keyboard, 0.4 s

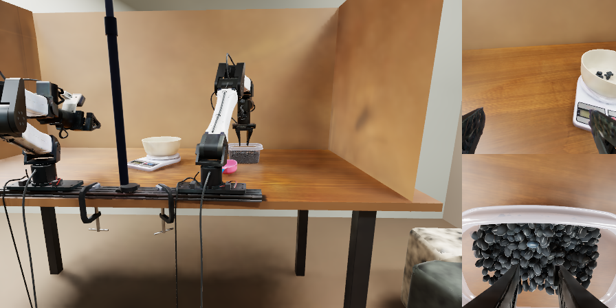R 55 207 1228, 1 100 1, 100 -1 5, 26. L -547 105 1054, 23 27 94, 97 0 -23, 95. Camera 290, 0 20 98, 100 0 0

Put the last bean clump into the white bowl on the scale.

R> f10 x1
